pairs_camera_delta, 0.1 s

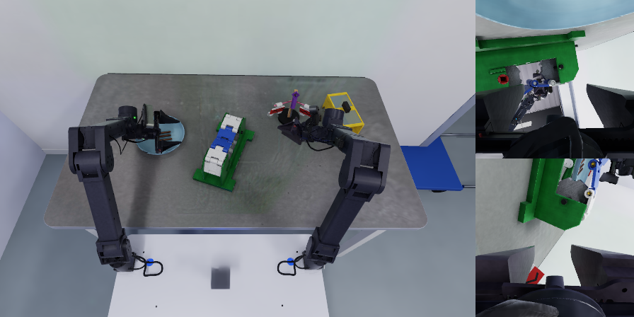R 167 -107 997, -83 -17 53, -44 -36 -82, 43. L -229 -101 1017, 95 -2 32, -14 -93 34, 82. Camera 928, 2 -52 -85

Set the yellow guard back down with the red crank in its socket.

R: position x=+28 y=-8 z=+7 rotation rx=+1.1 ry=+5.5 rz=-2.7 grip=+1 | L: position x=-30 y=-9 z=+3 rotation rx=-0.8 ry=-3.9 rz=-6.4 grip=+1
